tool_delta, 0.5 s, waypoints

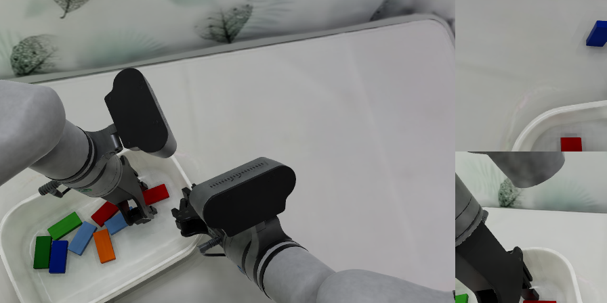R -45 688 262, -47 64 61, 85 14 50, 4. L -114 728 270, 22 97 13, 38 4 -92, 30. Camera 747, 0 91 42, 100 0 0

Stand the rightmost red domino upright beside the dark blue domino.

R500500500500500500496 L500500501500500500484
